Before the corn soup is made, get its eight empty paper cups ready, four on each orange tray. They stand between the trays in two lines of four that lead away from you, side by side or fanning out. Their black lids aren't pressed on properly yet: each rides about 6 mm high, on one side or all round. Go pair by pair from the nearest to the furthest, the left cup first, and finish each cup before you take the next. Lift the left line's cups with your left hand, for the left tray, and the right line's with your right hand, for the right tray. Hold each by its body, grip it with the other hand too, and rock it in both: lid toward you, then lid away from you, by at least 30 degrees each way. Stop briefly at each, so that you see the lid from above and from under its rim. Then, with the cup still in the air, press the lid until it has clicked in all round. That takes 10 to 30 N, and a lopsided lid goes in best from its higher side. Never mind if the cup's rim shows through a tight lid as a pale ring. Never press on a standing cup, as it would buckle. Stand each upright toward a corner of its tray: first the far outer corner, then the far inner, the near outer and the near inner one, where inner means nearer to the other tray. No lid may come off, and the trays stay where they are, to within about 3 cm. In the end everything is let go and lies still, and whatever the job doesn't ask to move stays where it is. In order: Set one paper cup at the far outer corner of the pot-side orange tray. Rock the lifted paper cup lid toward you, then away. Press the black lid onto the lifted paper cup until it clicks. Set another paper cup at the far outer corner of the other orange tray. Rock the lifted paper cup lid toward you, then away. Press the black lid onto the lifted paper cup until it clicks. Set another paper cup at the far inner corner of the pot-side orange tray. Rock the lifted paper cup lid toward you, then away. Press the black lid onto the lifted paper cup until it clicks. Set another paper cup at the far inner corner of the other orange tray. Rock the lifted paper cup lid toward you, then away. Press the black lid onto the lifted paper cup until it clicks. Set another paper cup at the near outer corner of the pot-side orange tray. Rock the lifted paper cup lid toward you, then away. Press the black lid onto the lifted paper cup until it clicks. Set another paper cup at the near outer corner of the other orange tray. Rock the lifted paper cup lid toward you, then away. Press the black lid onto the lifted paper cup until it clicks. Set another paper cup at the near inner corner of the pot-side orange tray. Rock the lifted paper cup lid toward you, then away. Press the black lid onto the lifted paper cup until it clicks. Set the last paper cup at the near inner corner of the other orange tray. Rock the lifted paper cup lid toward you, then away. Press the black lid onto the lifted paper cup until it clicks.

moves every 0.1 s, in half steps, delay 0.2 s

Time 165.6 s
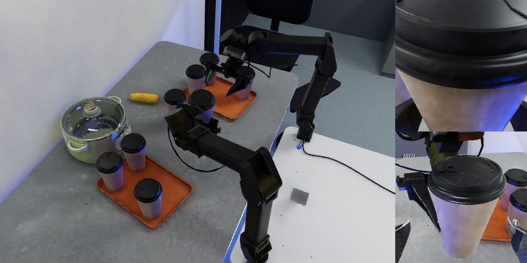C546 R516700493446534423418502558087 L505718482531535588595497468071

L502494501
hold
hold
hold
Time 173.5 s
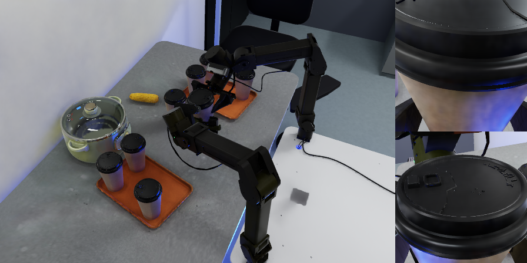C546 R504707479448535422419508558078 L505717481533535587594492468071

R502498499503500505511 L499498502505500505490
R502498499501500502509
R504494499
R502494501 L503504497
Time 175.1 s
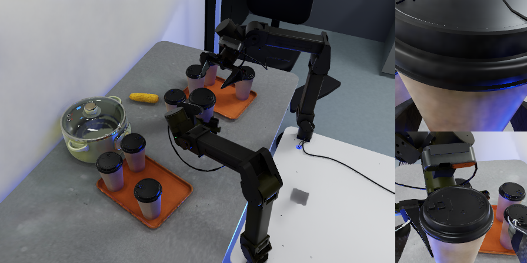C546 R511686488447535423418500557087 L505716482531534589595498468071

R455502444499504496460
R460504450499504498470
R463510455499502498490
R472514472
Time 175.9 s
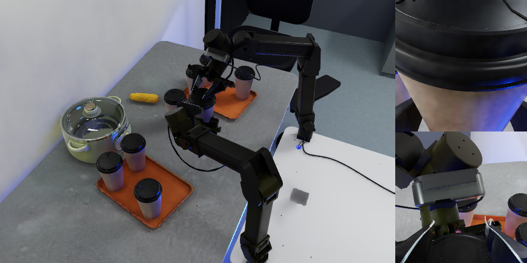C546 R500691473448537423418503557045 L505716482531534589595498468071

R498518499 L498496501
R498524499 L498494501
R500528500 L499494502
R500532500500502492500 L499492502
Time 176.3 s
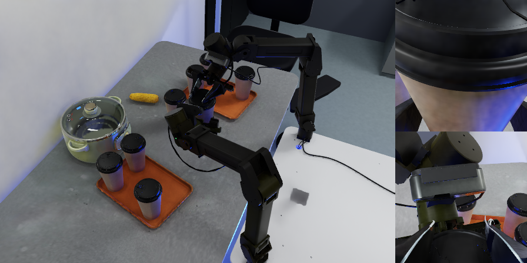C546 R500692473447535423418500557045 L505718481531535588595496468071

R502534501500502492500 L499490502
R502532501501502490500 L499484502
R500532500501502488500 L502480501
R500530500502500486500 L502480501
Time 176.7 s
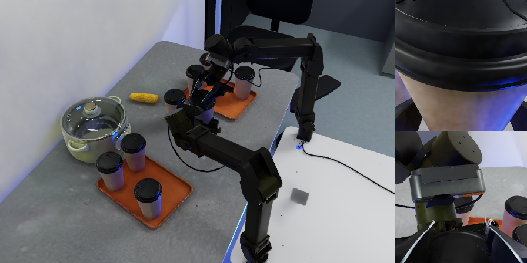C546 R500693473446533423418498557045 L505718481531536588595497468071

R500532500502500486500 L502480501
R502534501502502486500 L502482501
R502534501502502486500 L504484501
R502530501503502488500 L503480503
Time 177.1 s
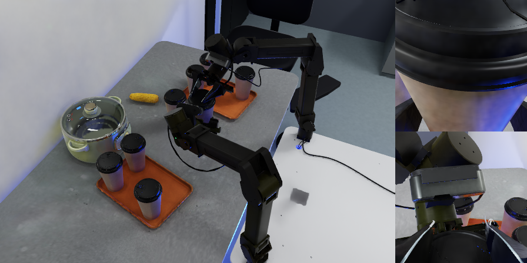C546 R500692473446533423418499557045 L505718481531536588595497469071

R502528499503500488500 L501480502506502502490
R502528499501500488500 L501480502
R502528499501500488500 L503482503
R502528499501500488500 L503484503
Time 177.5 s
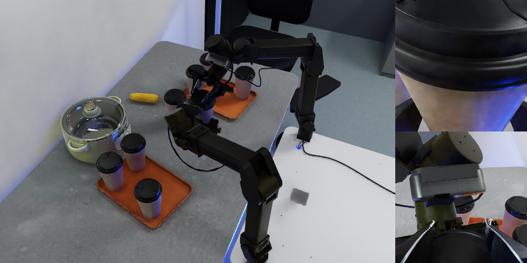C546 R500693473446533423418499557045 L505718481530537588595496469071

R502528499503500488500 L501488502
R502528501503502490500 L502492501
R502530499503502490500 L504494499
R500528500503502490500 L504494499
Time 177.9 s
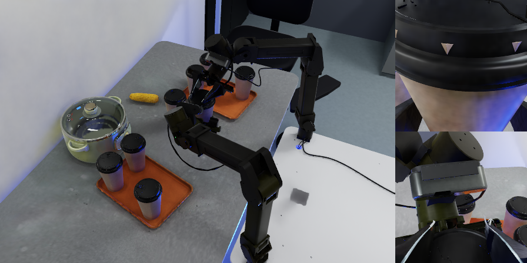C546 R500692473446533422418500557045 L505717482530536588595498469071

R500528500505500489500 L502496499
R500530500505500489500 L502496499
R500532500505502489500 L504498501
R500532500505502491500 L504498501
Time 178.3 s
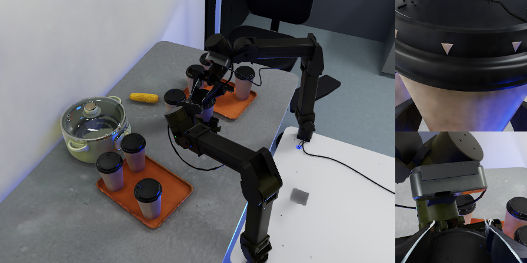C546 R500692473446533422418501557045 L505716482530535588595498468071

R500532500505502491500
R499532502505502491500
R498532501505502491500
R498532501505502491500
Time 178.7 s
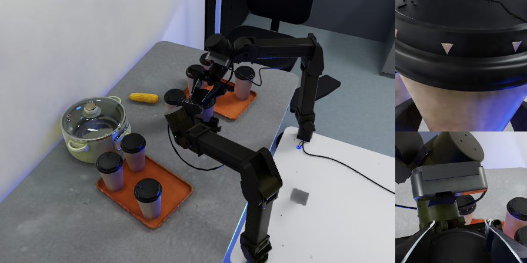C546 R500692473446532422418500557045 L505716482531535588595498468071

R498502501505502491500 L500502500
R498472501505502489500 L500506500
R499452502505502491500 L501512498
R499464504504504495500 L497528497493496502490
R503452511 L490544497487492503490
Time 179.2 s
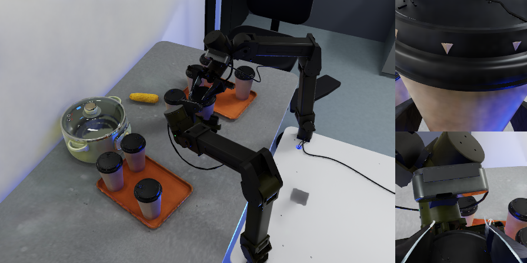C546 R500688473448535422417502556045 L506712482533531589594498466071

R506434516 L484554498483490502490
R509436513 L482560497481488501490
R521468531498510506540 L472576480478474498490
R529494547499518504540 L462588465478462498490
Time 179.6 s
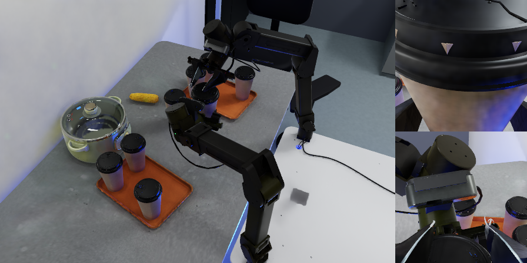C546 R500680474447539424419504558045 L508708482536526590593502462071

R524500563499526510530 L454580456482454499490
R518502563498528514511 L450568455485452500490
R507516560499530512500 L451570453485452500490
R499520558499530512500 L449572451486452498490
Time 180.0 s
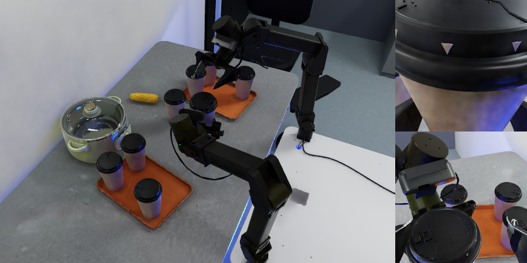C546 R506684485438540432428506569087 L505716475521528594598499478071

R495522557500530515500 L449572451486452498490
R492524554500528515500 L450570449486452498490
R488524551500528515500 L450570449484452498490
R486526550500530515500 L450570447484452498490
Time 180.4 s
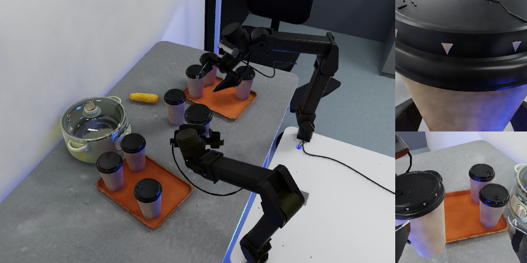C546 R507695494427541445442505581087 L500722467502528596600499499071

R484524550500530515500 L451572445485452496490
R482524549500530515500 L451572443486452496490
R481524547500530515500 L449572443486450496490
R479524546500530515500 L450572441486450498490
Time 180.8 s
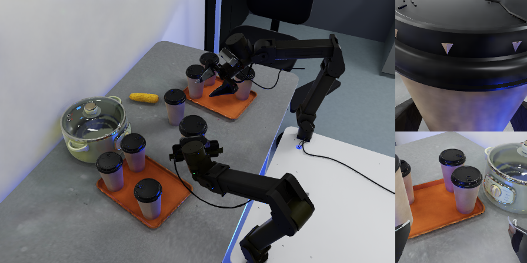C546 R506706503418541460457504590087 L496728459483529594598498519071

R479524548500530515500 L450572441486450498490
R479524548500530515500 L450572439486452496490
R479522548500530515500 L450574441486452496490
R479522548500530515500 L452574441486450496490
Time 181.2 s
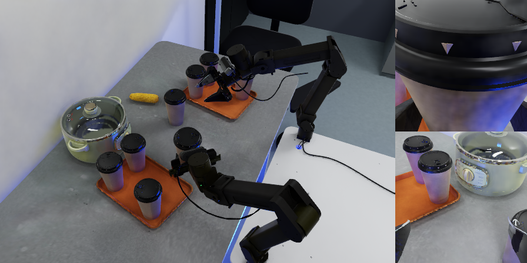C546 R504717510413541474472503596087 L491733453466529590593497536071

R479524548502528515500 L453580446486450496490
R479524548502526515500 L454580450486450496490
R479522548500516515500 L456584465486450496490
R479522546500508515500 L459582476486450496490
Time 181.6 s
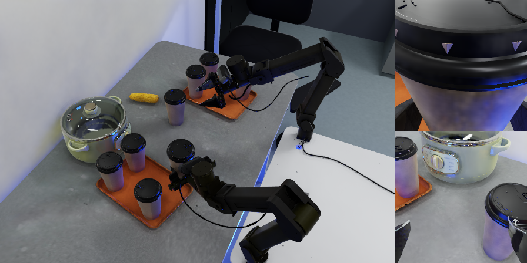C546 R502728518409540490489501599087 L486741447449529581584496555071

R478522544500502515500 L465584478486450498490
R477524539501498513500 L469584471488448499490
R482500522503498513500 L476564467487460501490
R484496521503498513500 L483546462487472501490
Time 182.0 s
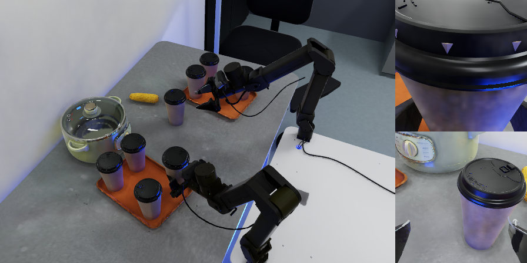C546 R499740527409540496496502600087 L481752448434531569571495570071

R484498522502496515500 L487540463485480500490
R484508527501498511500 L490546462484482498490
R486492515503498511500 L492542462484484498490
R485484510503498513500 L492540462484484498490
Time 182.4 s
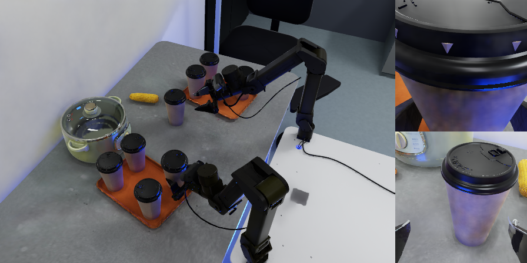C546 R498746531408540496497503600087 L480755449429530564566494575071

R487486511503496513500 L492540462482484497490
R488490513503498511500 L492540462482484497490
R489488511503498511500 L494540463482484497490
R487486511503498511500 L494540463482484497490
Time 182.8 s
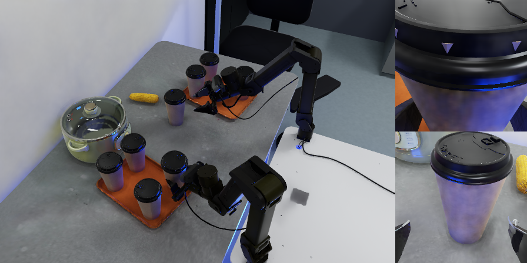C546 R497749534408539495496503600087 L480756449429529564566494575071

R487486509503496511500 L494540463482484497490
R487484511503498511500 L493540465482484497490
R487482509503498511500 L491530471485486500490
R488478505503498511500 L493526473487488501490
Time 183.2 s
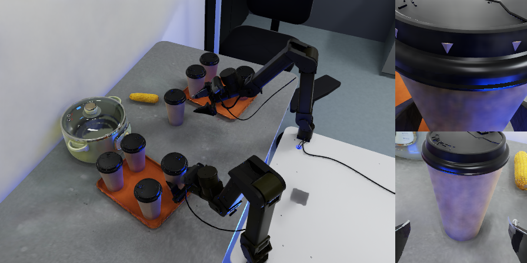C546 R497752535408539495496503600087 L480758448429531563565495576071

R491474504503498511500 L493522473487488501490
R491472502504498509500 L493520473487488501490
R491474502502498509500 L493516479490490499490
R491474502502498509500 L497512487494494500490
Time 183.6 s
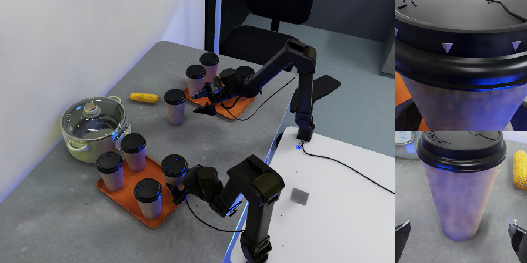C546 R496753536408538495496502600087 L480760446427533560562497578071

R489472501501498511500 L498506493
R491478502502498509500 L499502496
R496486501
R498492501
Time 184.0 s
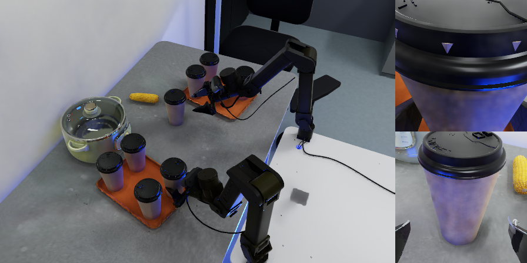C546 R496751536407536495495502600087 L479761444425535557560499580071

R500496500
hold
hold
hold
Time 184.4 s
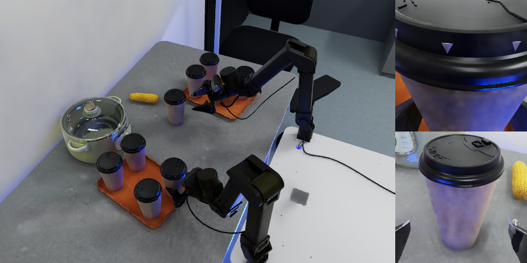C546 R495749536406535495495502600087 L479761444425535557560500580071

hold
R482516499 L499500502500500500519
R463530500 L500500500500500500519
R452540499 L500500500500500500516
R451538499
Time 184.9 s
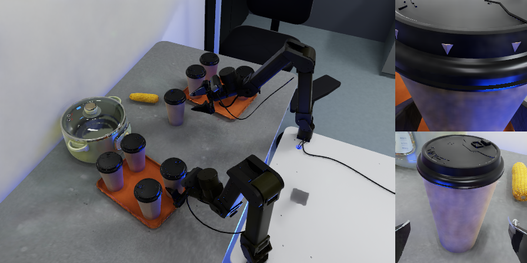C546 R493751536406535494495502600087 L479761444425534557560500580079

R451538499 L523492485
R450540501 L544482468
R456534501 L555480457
R458528501 L556484455
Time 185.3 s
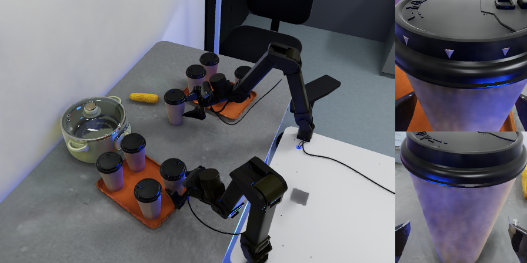C546 R484758536406535494494501600087 L481759442425533557560500580087

R469518500 L543468464497498495500
R479514501 L528452474495498495500
R489508501 L515464483495498495500
R496508501 L509464488493500494500
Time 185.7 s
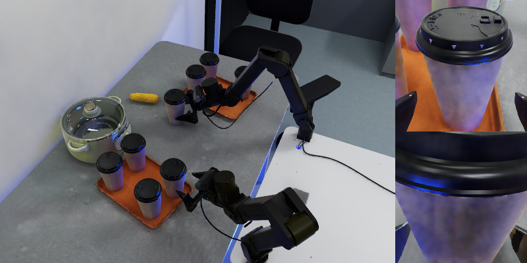C546 R477763536406534494494501600087 L491749436425531558561499580087

R498508501 L508448494495500495500
R498510501 L505450497
R498506501501502498460 L503454497497502497500
R498504499501502498460 L503444497497504497500
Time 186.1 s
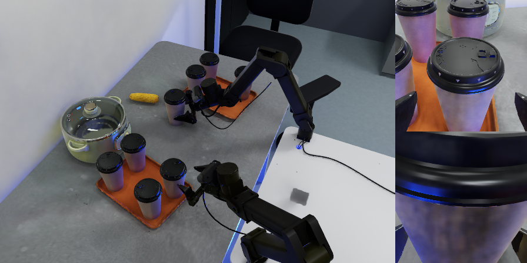C546 R476763536406534494494501600087 L492740435425532557560499580087

R500502500500500500460 L504448501
R500502500500500500460 L506458508499516498500
R500502500500500500460 L509458513497526497500
R500488500500500500460 L512444526499534498500
